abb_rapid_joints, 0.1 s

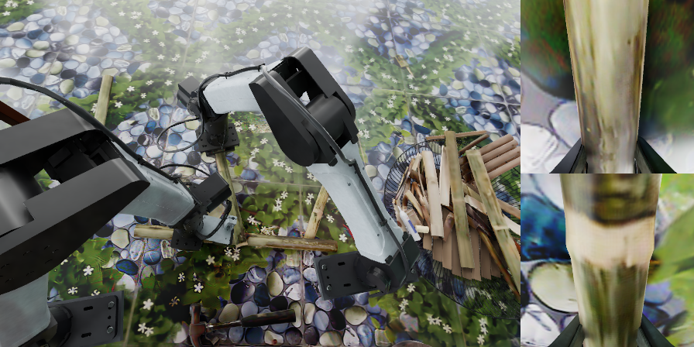R joints 37 148 102 -45 0 29, 363 -19 29, -1 -1 -100, 13 -99 0, 29. L joints -56 124 46 -15 2 48, 147 67 14, -6 2 -100, -97 24 6, 31. Camera 27 -10 689, 36 -16 -92, -16 -98 11
T_ROB_R: MoveAbsJ [36.5,147.7,101.8,-44.8,-0.2,29.4], vmax, fine, tool0;
T_ROB_R: g_MoveTo 28.7;
T_ROB_L: MoveAbsJ [-55.5,124.1,46.5,-15.2,1.8,48.5], vmax, fine, tool0;
T_ROB_L: g_MoveTo 30.8;

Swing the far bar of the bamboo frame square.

T_ROB_R: MoveAbsJ [35.5,145.0,97.9,-42.9,0.6,31.2], vmax, fine, tool0;
T_ROB_R: g_MoveTo 0.0;
T_ROB_L: MoveAbsJ [-55.8,123.3,45.5,-14.8,1.4,48.2], vmax, fine, tool0;
T_ROB_L: g_MoveTo 0.0;
